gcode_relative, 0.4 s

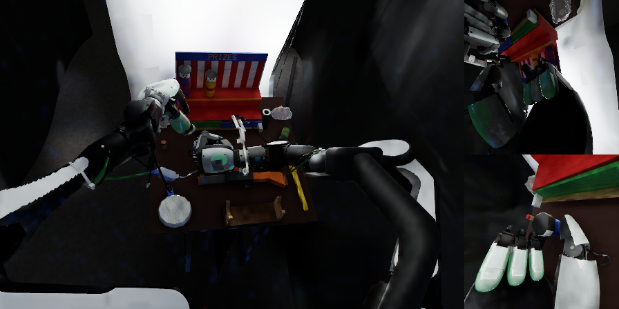R 499 58 37, 54 18 -82, 32 -95 0, 25, tips 46 97 68, 47 47 72, 21 76 6, 35 73 -11, 48 72 -25. L 471 110 175, 5 -83 -55, 100 9 -4, 43, tips 31 -104 74, 31 -35 77, 20 -73 13, 36 -71 1, 49 -73 -16. Camera -34 159 800, 52 -20 -83, -16 -98 13

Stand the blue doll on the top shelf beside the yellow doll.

T1 G91 G1 X0.4 Y0.0 Z4.2 A0.0 B0.0 C0.0 S0.0
T2 G91 G1 X0.0 Y0.0 Z0.0 A0.0 B0.0 C0.0 S49.7
